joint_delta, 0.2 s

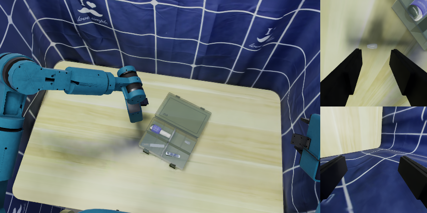R joints 79 108 64 116 -126 -38 35, 377 -395 362, 56 0 -83, 83 -1 56, 72. L joints -28 98 49 -83 -136 50 7, 484 119 73, 0 0 -100, -92 -39 0, 37. Camera 70 -46 1138, 39 6 -92, 15 -99 0

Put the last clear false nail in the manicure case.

L493495511498487496521501
